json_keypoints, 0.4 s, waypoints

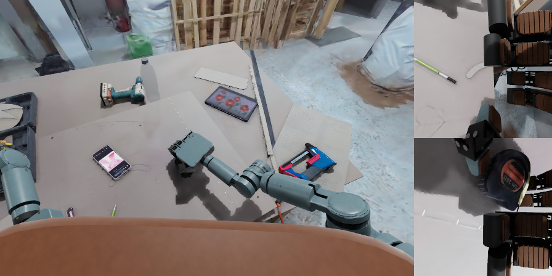R 449 73 26, 4 -9 -99, -91 -42 0, 58, tips -69 -67 111, -88 -140 119, -62 -146 116, -14 -82 62, 5 -92 53. L 76 291 163, 11 -10 -99, -53 -85 3, 28, tips -73 80 103, -72 115 108, -50 127 108, -12 82 61, 8 92 53. Base. Camera 60 -2 687, 61 -1 -79, 3 -100 3
{"right": {"points": [444.8, 84.1, 144.9, 484.6, 89.0, 25.3, 414.0, 56.7, 25.7], "thumb": [-69.3, -67.5, 111.4], "index": [-87.9, -140.2, 118.8], "middle": [-62.0, -146.3, 115.7], "ring": [-14.2, -81.7, 61.7], "little": [5.5, -91.9, 53.0]}, "left": {"points": [63.4, 302.6, 281.3, 63.9, 270.8, 163.1, 88.9, 311.4, 161.9], "thumb": [-73.1, 80.1, 102.7], "index": [-72.2, 115.4, 108.3], "middle": [-49.8, 127.1, 108.2], "ring": [-12.1, 82.4, 61.3], "little": [8.4, 91.7, 53.2]}, "base": [0.0, 0.0, 0.000]}

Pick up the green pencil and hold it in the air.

{"right": {"points": [444.2, 84.6, 143.0, 499.5, 95.7, 23.3, 397.6, 49.9, 24.1], "thumb": [-74.9, -59.8, 117.3], "index": [-98.1, -159.3, 117.5], "middle": [-75.5, -174.0, 113.6], "little": [5.5, -91.9, 52.8]}, "left": {"points": [63.3, 302.7, 281.2, 63.3, 270.0, 163.0, 89.3, 312.3, 161.8], "thumb": [-73.0, 80.3, 102.6], "index": [-72.1, 115.1, 108.2], "middle": [-49.6, 126.6, 108.0], "ring": [-12.0, 82.2, 60.9], "little": [8.4, 91.5, 52.7]}, "base": [-0.1, 0.0, 0.000]}
